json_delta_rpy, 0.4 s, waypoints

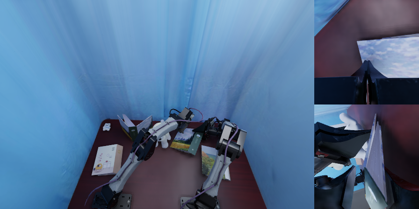R 409 -252 60, 39 86 -34, -16 -30 -94, 44. L 447 -155 26, 46 -26 -85, -62 -78 -9, 0. Camera -115 -22 881, 69 4 -72, 5 -100 -1

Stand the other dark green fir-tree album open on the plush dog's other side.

{"right": {"position": {"x": 3.1, "y": 5.6, "z": -1.7}, "rotation": {"roll": -0.7, "pitch": 0.0, "yaw": 0.3}, "grip": 0.45}, "left": {"position": {"x": -2.7, "y": 1.2, "z": -2.3}, "rotation": {"roll": 0.7, "pitch": 1.2, "yaw": -0.6}}}
